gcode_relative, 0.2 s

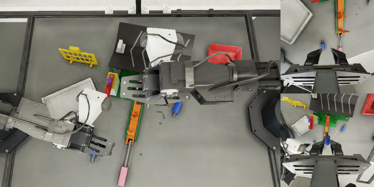R 21 -23 220, 14 12 -98, -3 -99 -12, 21. L -79 131 96, 1 -13 -99, -35 -93 12, 43. Camera -146 -1 780, 30 0 -95, -1 -100 0

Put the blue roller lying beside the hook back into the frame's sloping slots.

T1 G91 G1 X5.4 Y9.3 Z-25.3 A-1.5 B6.8 C-2.3 S0.3
T2 G91 G1 X-9.4 Y12.9 Z-16.8 A4.7 B0.3 C4.0 S43.6
